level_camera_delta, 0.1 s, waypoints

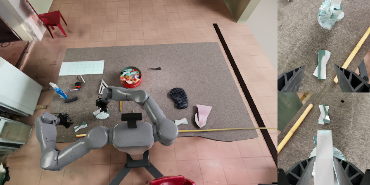R -378 1217 495, -51 82 -26, -46 0 89, 30. L -592 1180 380, 31 90 29, 67 1 -74, 50. Camera 1360, -2 87 49, 100 2 0

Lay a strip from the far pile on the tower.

R501510501500500500470 L500500500499500499500
